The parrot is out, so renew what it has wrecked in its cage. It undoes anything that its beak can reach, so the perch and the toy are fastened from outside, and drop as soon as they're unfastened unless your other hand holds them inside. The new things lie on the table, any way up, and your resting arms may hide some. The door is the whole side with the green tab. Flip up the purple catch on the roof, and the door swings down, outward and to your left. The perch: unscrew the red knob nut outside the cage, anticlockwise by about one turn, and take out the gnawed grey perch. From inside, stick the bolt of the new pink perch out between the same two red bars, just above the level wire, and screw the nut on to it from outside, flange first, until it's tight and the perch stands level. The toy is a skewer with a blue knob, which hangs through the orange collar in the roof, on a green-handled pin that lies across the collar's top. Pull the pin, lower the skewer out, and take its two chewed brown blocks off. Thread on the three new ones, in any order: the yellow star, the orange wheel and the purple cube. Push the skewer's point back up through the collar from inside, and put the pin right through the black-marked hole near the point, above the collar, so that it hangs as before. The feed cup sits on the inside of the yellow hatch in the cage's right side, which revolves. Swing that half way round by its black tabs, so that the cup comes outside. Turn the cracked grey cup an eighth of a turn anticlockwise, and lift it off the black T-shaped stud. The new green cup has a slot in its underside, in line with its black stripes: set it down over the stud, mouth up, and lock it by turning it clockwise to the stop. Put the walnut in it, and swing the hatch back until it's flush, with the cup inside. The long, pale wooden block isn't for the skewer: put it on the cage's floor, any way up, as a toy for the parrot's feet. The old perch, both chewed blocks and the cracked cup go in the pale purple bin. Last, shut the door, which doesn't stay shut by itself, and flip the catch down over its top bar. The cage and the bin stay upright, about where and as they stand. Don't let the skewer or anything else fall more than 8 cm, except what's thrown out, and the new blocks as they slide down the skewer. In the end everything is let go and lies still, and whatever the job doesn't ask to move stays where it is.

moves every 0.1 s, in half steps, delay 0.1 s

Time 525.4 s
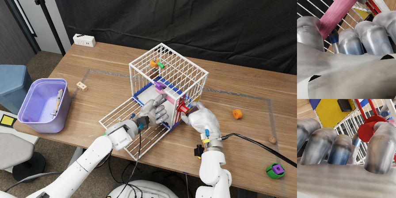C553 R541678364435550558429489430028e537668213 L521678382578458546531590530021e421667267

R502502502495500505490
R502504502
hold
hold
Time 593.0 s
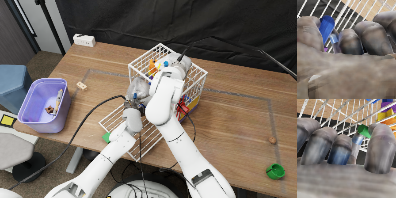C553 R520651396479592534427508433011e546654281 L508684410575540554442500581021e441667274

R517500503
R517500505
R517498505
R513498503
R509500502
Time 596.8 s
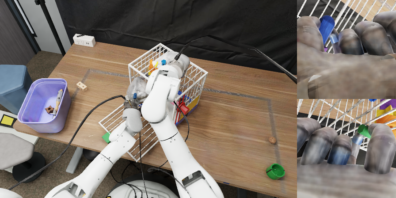C553 R518651398480591535425509434011e538654279 L508684410574540554441500581021e441667274

hold
R495500507
R488500513
R483500516
R483500516
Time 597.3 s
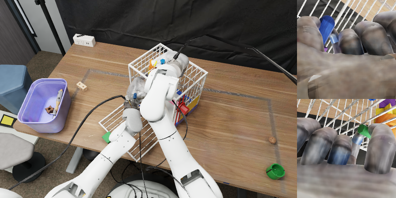C553 R517651400480591535425509434011e537653280 L508684410574540554441500581021e441667274

R483500516
R483500516
R489500508
R495500503
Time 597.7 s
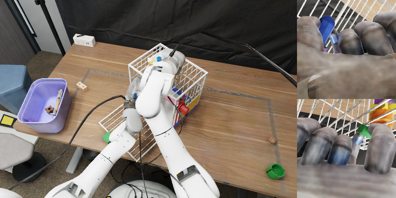C553 R514651403480591535425509434011e535651282 L508684410574540554441500581021e441667274

hold
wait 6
R500500500500500500524
R500500500500500500524
R500500500500500500517
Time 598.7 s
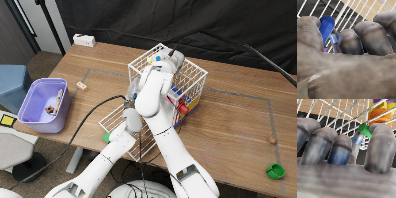C553 R514651403480592535425509434029e534651282 L508684410574540554441500581021e441667274

hold
hold
hold
hold
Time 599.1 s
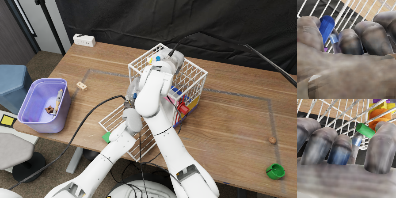C553 R514651403480592535425509434031e535651282 L508684410574540554441500581021e441667274

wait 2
R503486493
R508470488
R515460483 L500502500
R522462477 L500504500
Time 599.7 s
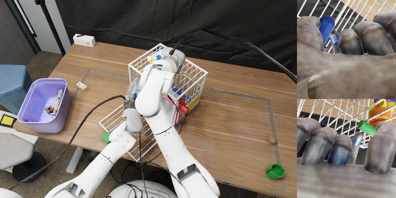C553 R515647401480592534425508434031e536651282 L508684410574540554442500581021e441667274

R537470464
R549478453
R544488458
R532490469e491524467
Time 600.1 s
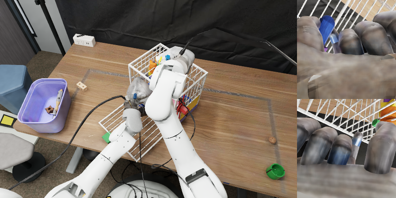C553 R523642393480592535425509434031e540654280 L508684410575540554442500581021e441667274

R517496482e481516475
R507504492
R504504497 L500504500
L500508500
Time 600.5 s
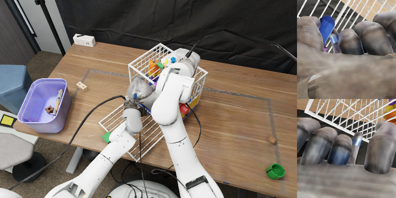C553 R525641391480591535425509434031e539656277 L508684410574540554442500581021e441667274

L500512498
Re479504488 L500514498
Re480504490 L500514498
L500512498
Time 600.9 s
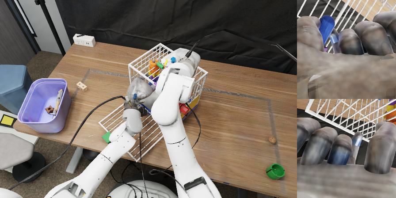C553 R525641391480591535426509434031e537656276 L508684410575539554441499581021e441667274

L500512498
L500512498
L499512496
L499512496
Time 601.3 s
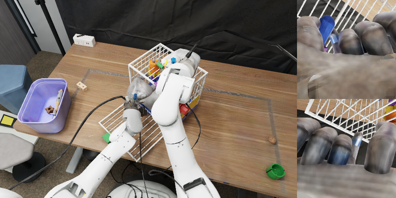C553 R525641391480592535425509434031e537656276 L508684410575539554441499581021e441667274

L500512498
L500510498
L500510498
L499510496
L499510496
L500510498
L500510498
R522504496505500503500 L499504496
R543508491511502506500 L499498496
